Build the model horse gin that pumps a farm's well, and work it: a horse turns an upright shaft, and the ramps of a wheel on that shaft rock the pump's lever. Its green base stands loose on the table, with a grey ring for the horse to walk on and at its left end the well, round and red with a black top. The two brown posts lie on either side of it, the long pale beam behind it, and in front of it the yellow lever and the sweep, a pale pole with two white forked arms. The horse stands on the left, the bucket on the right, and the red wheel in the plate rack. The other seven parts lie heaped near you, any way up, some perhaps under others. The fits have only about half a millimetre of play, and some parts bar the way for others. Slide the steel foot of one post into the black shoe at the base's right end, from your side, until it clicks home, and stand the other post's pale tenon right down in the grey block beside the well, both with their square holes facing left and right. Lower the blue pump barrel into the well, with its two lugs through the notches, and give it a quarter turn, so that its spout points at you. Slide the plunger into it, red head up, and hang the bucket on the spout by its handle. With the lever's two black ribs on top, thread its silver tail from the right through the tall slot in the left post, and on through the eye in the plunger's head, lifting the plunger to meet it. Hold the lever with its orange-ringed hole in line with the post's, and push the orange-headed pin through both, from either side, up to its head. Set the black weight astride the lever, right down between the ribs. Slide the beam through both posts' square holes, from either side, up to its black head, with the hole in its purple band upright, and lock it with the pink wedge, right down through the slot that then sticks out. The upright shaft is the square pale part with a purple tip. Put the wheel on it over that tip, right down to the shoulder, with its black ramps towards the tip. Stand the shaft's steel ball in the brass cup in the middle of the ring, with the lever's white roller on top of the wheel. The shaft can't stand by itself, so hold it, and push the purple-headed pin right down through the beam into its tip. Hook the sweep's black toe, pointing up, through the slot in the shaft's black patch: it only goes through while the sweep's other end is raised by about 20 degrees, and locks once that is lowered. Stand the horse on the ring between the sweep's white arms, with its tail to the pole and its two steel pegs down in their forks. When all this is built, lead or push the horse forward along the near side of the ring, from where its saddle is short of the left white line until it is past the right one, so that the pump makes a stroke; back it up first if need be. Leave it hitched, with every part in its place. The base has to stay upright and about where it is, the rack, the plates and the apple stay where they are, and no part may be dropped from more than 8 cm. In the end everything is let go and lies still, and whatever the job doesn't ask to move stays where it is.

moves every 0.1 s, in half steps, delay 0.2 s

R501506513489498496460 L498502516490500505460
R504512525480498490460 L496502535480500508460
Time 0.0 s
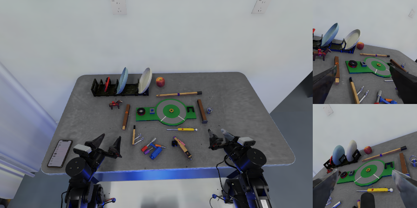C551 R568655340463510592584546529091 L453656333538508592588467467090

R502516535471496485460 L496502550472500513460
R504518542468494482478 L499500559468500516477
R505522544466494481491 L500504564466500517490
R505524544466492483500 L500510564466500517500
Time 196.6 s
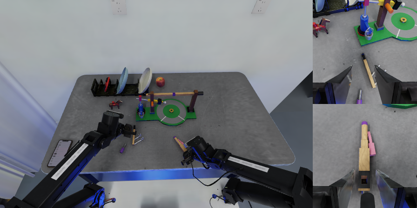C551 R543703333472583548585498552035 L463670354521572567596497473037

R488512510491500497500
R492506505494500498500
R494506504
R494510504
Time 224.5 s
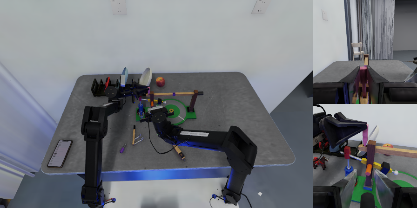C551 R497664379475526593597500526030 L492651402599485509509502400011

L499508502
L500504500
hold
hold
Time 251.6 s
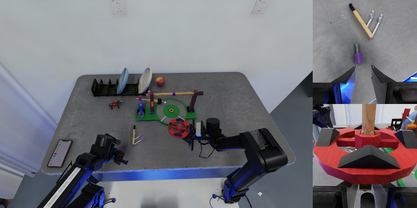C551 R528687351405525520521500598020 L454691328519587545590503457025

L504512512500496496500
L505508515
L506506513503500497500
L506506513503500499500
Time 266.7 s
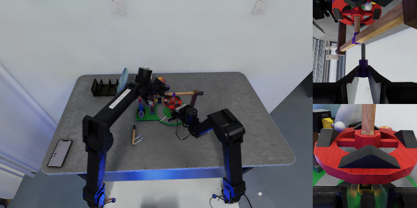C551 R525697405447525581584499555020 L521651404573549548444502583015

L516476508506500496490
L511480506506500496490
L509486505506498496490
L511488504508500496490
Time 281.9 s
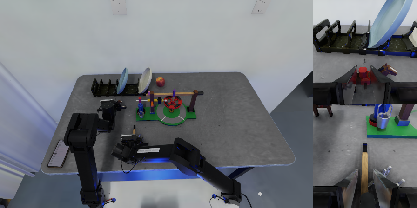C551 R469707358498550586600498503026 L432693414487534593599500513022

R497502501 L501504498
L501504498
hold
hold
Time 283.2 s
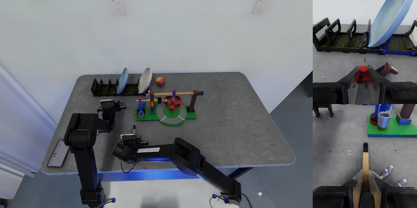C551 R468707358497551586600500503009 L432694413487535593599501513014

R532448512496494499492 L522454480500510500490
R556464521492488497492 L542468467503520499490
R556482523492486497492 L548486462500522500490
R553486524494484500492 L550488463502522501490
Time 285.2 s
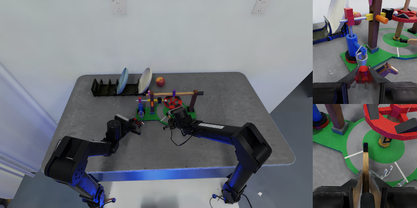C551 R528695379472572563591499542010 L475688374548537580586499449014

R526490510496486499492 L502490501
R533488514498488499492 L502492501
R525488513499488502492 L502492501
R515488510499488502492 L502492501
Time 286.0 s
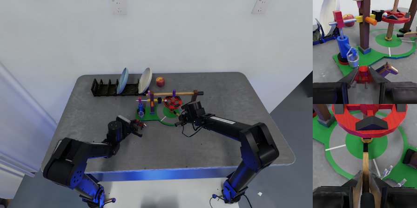C551 R538694382467576556586499551010 L476687373550535579584499446014

R496494516499494502492
R494494515
R495494509
R495494502
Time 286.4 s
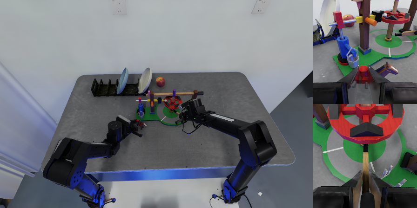C551 R539694385467577555585500552010 L477687373550535579584500446014

R496494500
R496494500
R496494500
R496494500
R496494500
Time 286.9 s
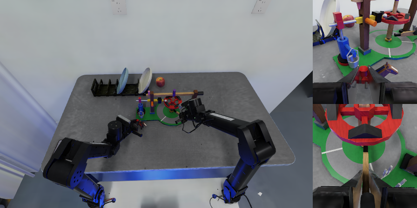C551 R539694385467577555585500552010 L477687373550535579584500446014

R497494503
R497494501
R497496501
R499496502
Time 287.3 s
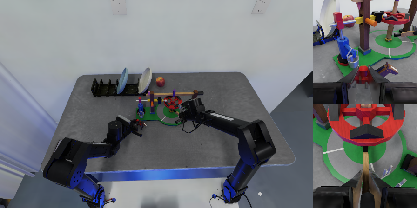C551 R538694385466576555585500553010 L477687373550535579584500446014

hold
hold
R499498504503498499492
R495498507
R496498505
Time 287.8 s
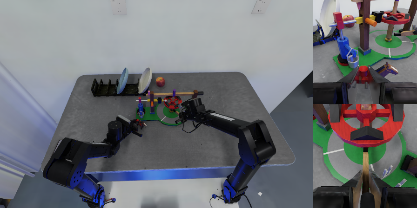C551 R538693386466576555585500553010 L477687373550535579584500446014

hold
R500504500
R500504500
R500504500
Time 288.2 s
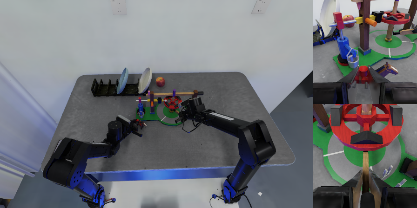C551 R538692387465575556584499554010 L477687373550535579584500446014

R500504500
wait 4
R501502498498498499492
hold
hold
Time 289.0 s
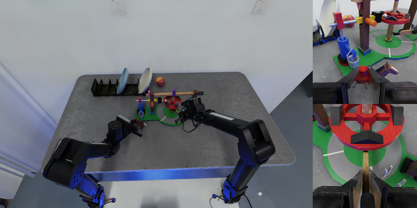C551 R538693387465576555584499554010 L477687373550535579584500446014

hold
hold
hold
hold
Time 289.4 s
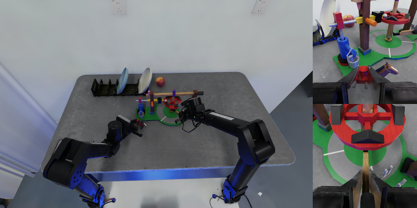C551 R538693386465576555584499555010 L477687373550535579584500446014

hold
R497500503
R495500507
R495500507
R495500507501502498492
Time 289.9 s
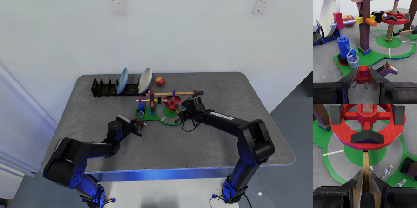C551 R537693387465576555584499555010 L477687373550535579584500446013

R493500506
R493502506
R496502505
hold
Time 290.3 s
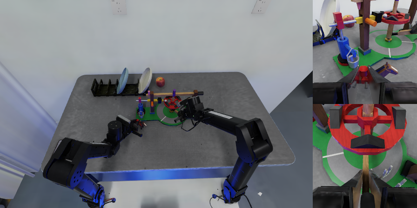C551 R536693388466576555584498555010 L477687373550535579584500446013

hold
hold
hold
hold
hold
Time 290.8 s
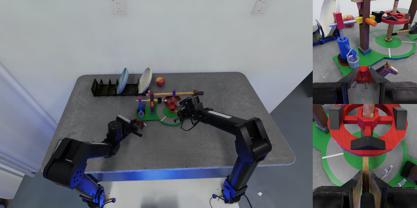C551 R536693388466576555584498555010 L477687373550535579584500446013

hold
R499500504
R495502509501500503492
R494504511
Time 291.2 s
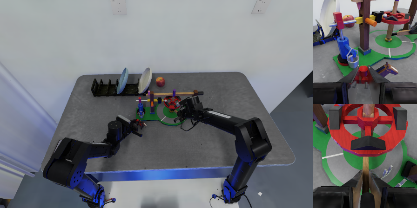C551 R536694389466576555584498554010 L477687373550535579584500446013

R492504510
R492504510
R491504512
R494504511
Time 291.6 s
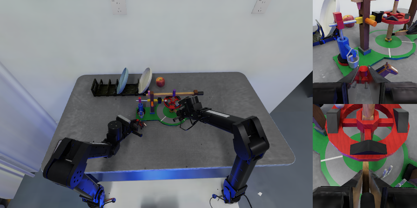C551 R535694391466576555584499554010 L477687373550535579584500446013

R494502511
R495502507
hold
hold
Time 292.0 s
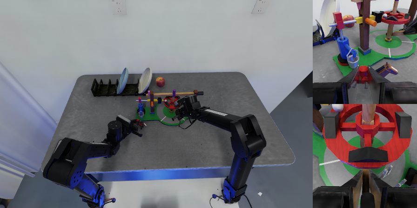C551 R534695392465576555584499554010 L477687373550535579584500446013

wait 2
R501506498507500505492
R503510497514500509492
R503512497517500511492
R503512497517500513492
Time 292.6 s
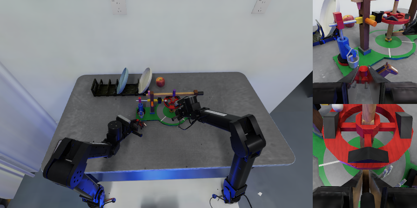C551 R534696392464572559584498554010 L477687373550535579584500446014

R503512497517500513492
R503512497517500513492
R503510497517500513492
R503510499517500513492
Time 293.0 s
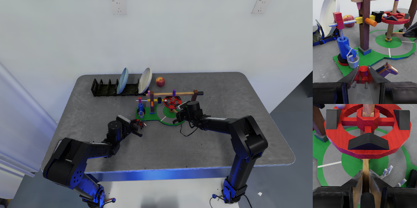C551 R534698392458561567584498554010 L477687373550535579584500446014

R499508497514506509492
R497506497512510509492
R492504493507520505492
R490502492501528503492
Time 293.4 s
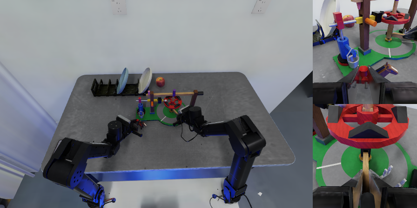C551 R533699392457552574586499551010 L477687373550535579584500446014

R488502493500532500492
R488502493499532502492
R489502494499532502492
R489502496497532501492
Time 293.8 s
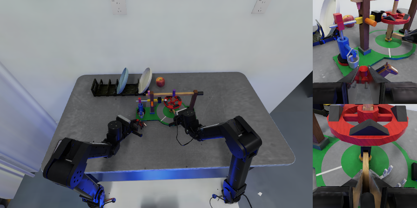C551 R531699391471550582594498534010 L477687373550535579584500446014

R489500496497532501492
R489500496499532502492
R488502498499532502492
R486502497499532502492
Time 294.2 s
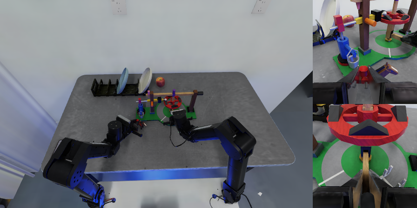C551 R528699390488550586599499514010 L477687373550535579584500446014

R488500498499532502492
R488500498499530502492
R492502499499520502492
R494500500499520502492
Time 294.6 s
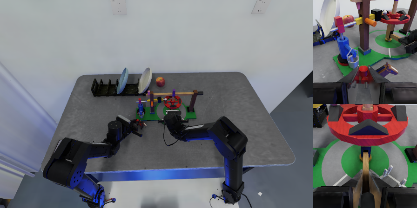C551 R526699390506550586600499494010 L477687373550535579584500446014

R491500501498522499492
R492500499498518499492
R492500499499520502492
R491500501499524502492
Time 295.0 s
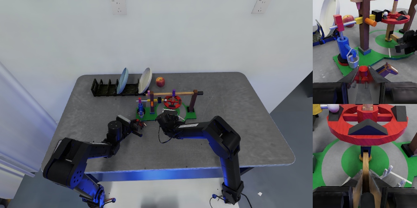C551 R524699390517551585598499481010 L477687373550535579584500446014

R494502500500518500492
R498502499500508500492
hold
hold
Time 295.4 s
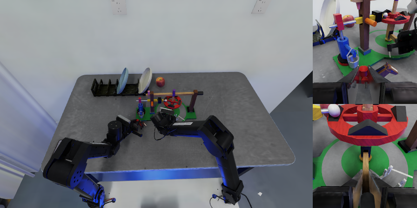C551 R522699391525551582596499471010 L477687373550535579584500446014

hold
hold
R501500498500500500514
R501500498500500500512
R501500498500500500509
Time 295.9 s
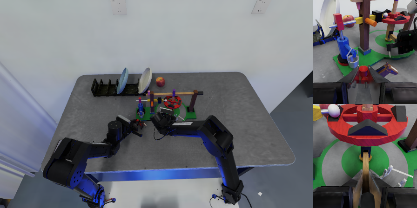C551 R522699391526551582596499471012 L477687373550535579584500446014

hold
hold
hold
R496480482
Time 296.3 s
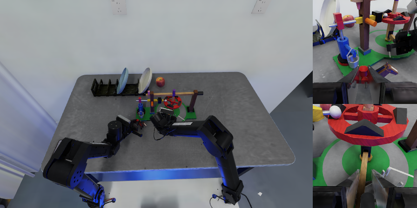C551 R522699391525551582596499471020 L477687373550535579584500446014

R489460466
R506456460501486498500
R529464462501474498500
R541476477501464498500
R539480487502460501500
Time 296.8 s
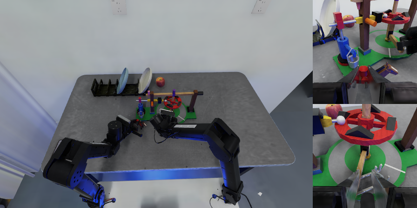C551 R524693383519551584597500478020 L477687373550535579584500446014

R540484491504456501500 L526496505500490500490
R540484491504454501500 L552490511500482500490
R533484493504458500500 L565484514499474497490
R526482493504462500500 L562484517499470497490
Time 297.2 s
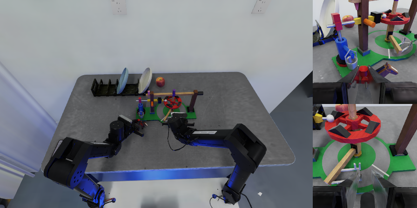C551 R534691380498551586600501502020 L482686374548535581586500449014

R520486492504466500500 L552488515498472499490
R522486491504468500500 L552490515498472499490
R525486490504466500500 L556490516498470499490
R524486492504468501500 L555490514498472499490
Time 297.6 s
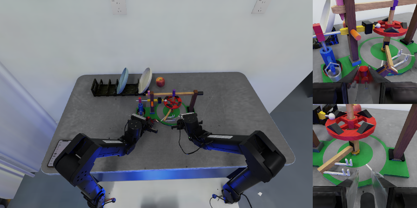C551 R541689378481550584598501522020 L495683376535535587593500463014

R522486491504468501500 L553490513498472499490
R524486487504466500500 L555490514498470499490
R524488487503468499500 L551490512499472502490
R525490486503466499500 L551492512499472502490
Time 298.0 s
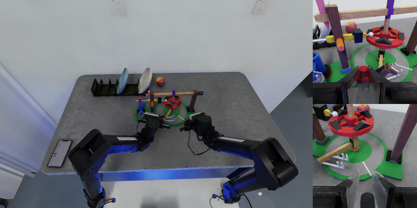C551 R547687376466549580592501539020 L508679379522535591597499478014

R527492484503464499500 L555490514497470501490
R523492485503466499500 L552492509497472501490
R524490481503464499500 L548494507499472502490
R528488483504464501500 L543496510499474502490
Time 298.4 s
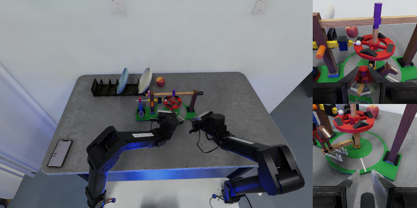C551 R554687374452549573584501555020 L521676382508535593600498493014

R523488485504468501500 L536498507499478504490
R521490484502468501500 L512502502499486504490
R521490482503468499500 L496506500499492504490
R520492482502470501500 L492504499499494502490
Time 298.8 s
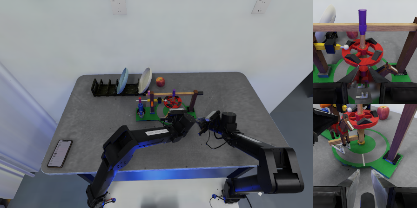C551 R560685372440549563573501568020 L529675383497535594600498504014

R512494485502476501500 L494504500
R509494486502480501500 L493504502
R509492488504482501500 L495502502
R508492490503482503500 L496502500
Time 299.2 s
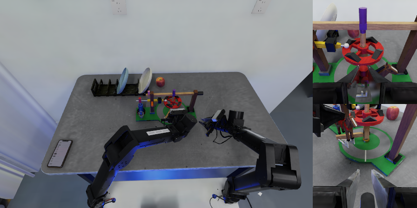C551 R564685370433549555563500577020 L529675383496536593600498505014

R508492490503484503500
R509492488503484503500
R506492489501486503500
R501492492501490503500
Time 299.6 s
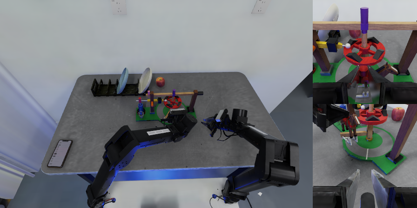C551 R567684369428549550557500582020 L528675383495535593600499506014

R496492494501494503500
R495492496503496503500
R497492497503496503500
R496492499503496503500
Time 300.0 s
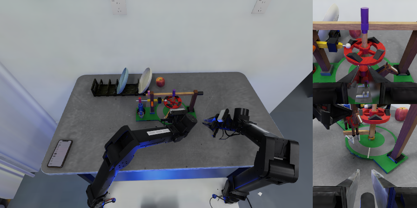C551 R568684369427549547555500584020 L528675383494535593600499506014

R497492497
R496496499
R498498499
hold
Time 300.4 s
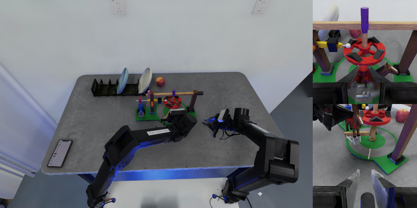C551 R567683368426548547553500585020 L528675383494535593600499506014

hold
L501514503
L500524506
L500522504
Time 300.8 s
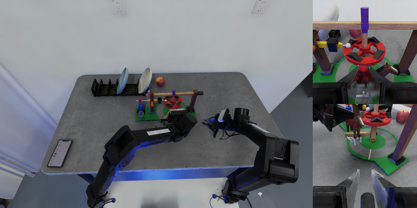C551 R567683368426548547553500585020 L528676383494536593600499506014

L502514507503500499490
L504512508
L504514508
L502508507
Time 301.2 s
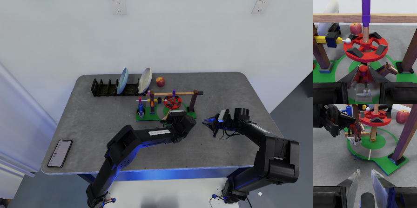C551 R567683368426548547553500585020 L528681385494535593600499507014

L502508505
L502510505
L503514503
L503508503
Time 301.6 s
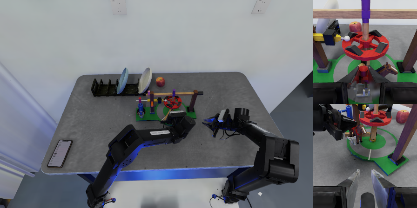C551 R567683368426548547553500585020 L528683385493535594600499507014

L506502502
L506500502
L506500502
L506498502
